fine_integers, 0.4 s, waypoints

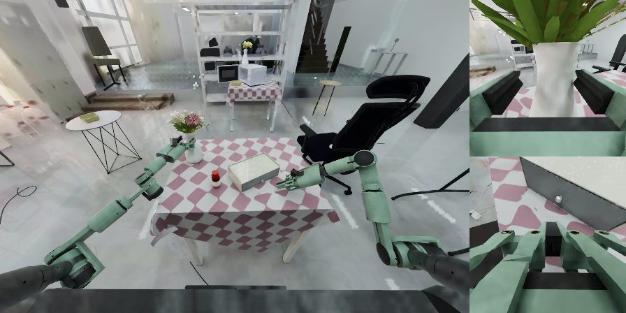R 574 -215 56, 25 66 -70, 94 -35 0, 0. L 824 266 163, 95 -31 -4, -31 -95 0, 73. Camera 103 -3 615, 78 1 -63, 0 -100 -1
57356,-21457,5615,-21025,-14488,-8706,0,82397,26624,16267,20945,-3363,20103,7347

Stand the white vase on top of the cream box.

57351,-21470,5615,-21026,-14486,-8709,25,82624,26530,16442,20940,-3352,20094,3563
